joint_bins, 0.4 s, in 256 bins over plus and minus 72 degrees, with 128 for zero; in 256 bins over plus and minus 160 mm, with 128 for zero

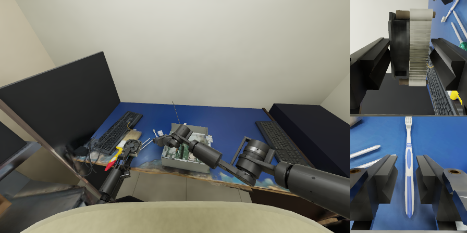R joints -38 115 41 -33 2 42 32, 676 116 48, 67 33 -67, 44 -90 0, 21. L joints -60 -69 142 -114 111 47 -14, 483 243 146, 98 -18 -1, -1 -1 -100, 43. Torso joints 177. Base. Camera 115 0 702, 78 0 -63, 0 -100 0

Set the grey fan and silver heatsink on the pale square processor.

127 125 124 116 130 134 128 77 128 128 128 128 128 128 128 34 128 128 128 128
